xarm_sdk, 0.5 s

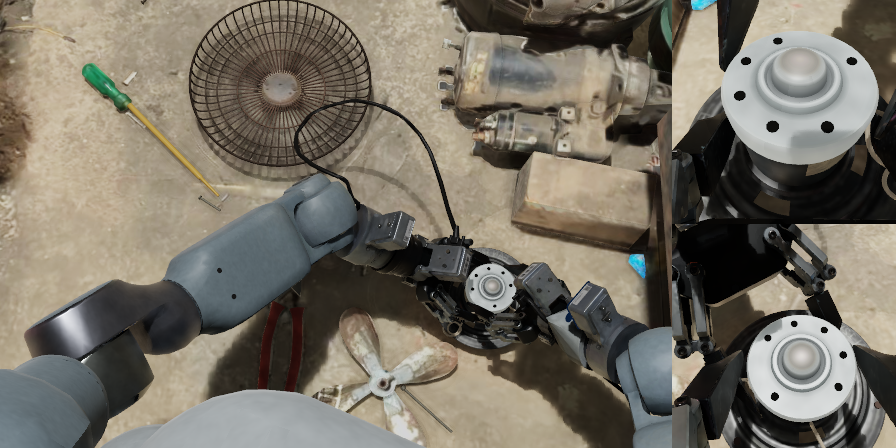R 428 -60 85, 26 66 -71, 93 -37 0, 74. L 427 -67 48, 12 -84 -54, -99 -13 0, 75. Camera 87 23 1203, 29 12 -95, 39 -92 0
right.set_servo_cartesian([428.4, -60.3, 84.8, -180.0, -44.9, 68.2])
right.set_gripper_position(618)
left.set_servo_cartesian([426.7, -67.5, 48.4, -179.5, -57.5, -82.7])
left.set_gripper_position(625)

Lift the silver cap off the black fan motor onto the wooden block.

right.set_servo_cartesian([429.2, -61.1, 84.3, -180.1, -44.8, 68.1])
right.set_gripper_position(433)
left.set_servo_cartesian([428.7, -66.6, 48.4, -179.4, -57.2, -82.8])
left.set_gripper_position(439)
